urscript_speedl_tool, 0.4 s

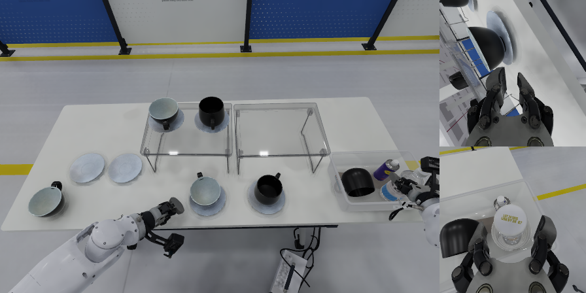R 593 665 334, 23 47 85, 97 -1 -26, 98. L -155 736 267, 60 57 55, -50 81 -29, 22. Camera 780, -2 82 57, 100 2 0

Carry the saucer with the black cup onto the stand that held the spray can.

speedl(in_tool([0.018, 0.001, -0.067, 0.00, 0.00, 0.00]), a=5) # right
rq_move(46) # right
speedl(in_tool([0.000, 0.000, 0.000, 0.00, 0.00, 0.00]), a=5) # left
rq_move(209) # left
